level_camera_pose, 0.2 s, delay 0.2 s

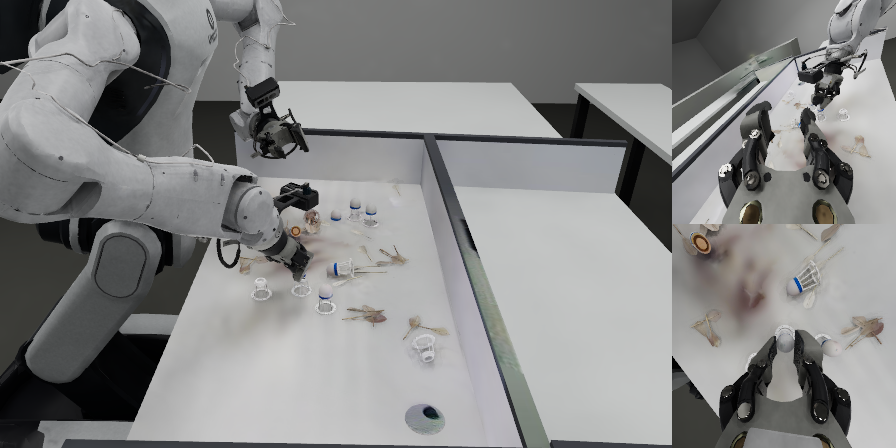R -69 591 915, 35 78 51, 82 0 -57, 23. L -90 430 1123, 44 -6 -90, -83 36 -43, 39. Camera 653, 0 48 88, 100 0 0
R483648479535578551582500443023 L477608531544494410417536457039

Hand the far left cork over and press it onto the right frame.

R483649479535578551582500443000 L477607531543494410417536457040
